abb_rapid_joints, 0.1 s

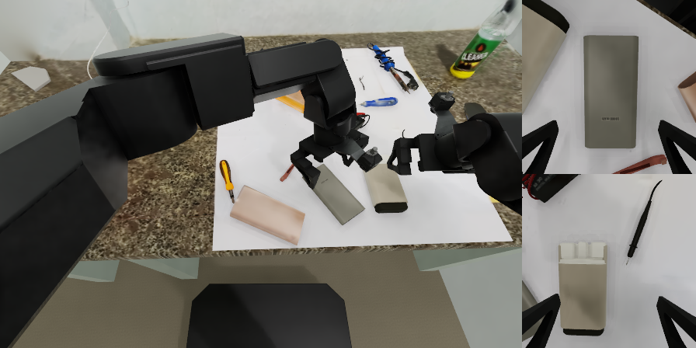R joints -22 54 43 -120 -51 -47 76, 477 -294 79, 33 2 -94, 3 -100 -1, 99. L joints 67 5 -84 59 31 -81 -34, 470 -120 55, -29 -19 -94, -55 84 0, 99. Torso joints 60. Base. Camera 219 26 486, 50 0 -87, 0 -100 0
T_ROB_R: MoveAbsJ [-22.4,54.2,42.7,-120.1,-50.5,-47.1,76.3], vmax, fine, tool0;
T_ROB_R: g_MoveTo 99.2;
T_ROB_L: MoveAbsJ [67.1,4.7,-84.3,59.3,31.0,-81.3,-33.7], vmax, fine, tool0;
T_ROB_L: g_MoveTo 99.2;
Set_torso [60.0];
Set_base [0.0,0.0,0.0];

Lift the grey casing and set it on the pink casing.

T_ROB_R: MoveAbsJ [-22.4,54.3,42.3,-120.1,-49.8,-46.9,76.6], vmax, fine, tool0;
T_ROB_L: MoveAbsJ [67.1,4.7,-84.6,59.3,31.5,-81.3,-33.9], vmax, fine, tool0;
Set_base [-0.1,-0.1,0.0];
